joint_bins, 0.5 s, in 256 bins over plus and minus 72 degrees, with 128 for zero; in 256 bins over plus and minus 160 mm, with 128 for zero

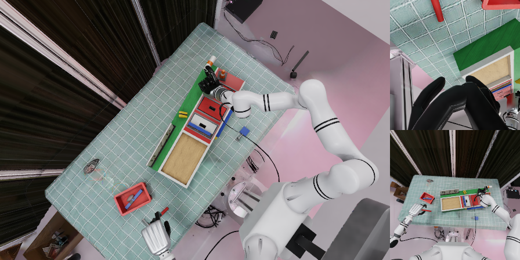R joints 55 -87 47 -71 42 55 80, 584 -325 159, 71 -70 7, 11 0 -99, 38, tips -24 90 124, -43 119 151, -31 77 82, -45 76 74, -65 69 67. L joints -5 -60 -17 -111 95 52 17, 322 277 164, 7 -60 -80, 92 -27 29, 29, tips 19 95 118, 46 118 144, 39 79 96, 49 70 65, 58 73 48. Camera 351 26 1123, 10 -11 -99, -77 -63 -1

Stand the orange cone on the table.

128 128 128 117 123 135 137 118 128 128 128 128 129 128 128 128 128 128 128 128 128 128 128 128 128 128 128 128 128 128 88 128 128 128 128 128 128 128 128 128 128 128 128 128 128 128
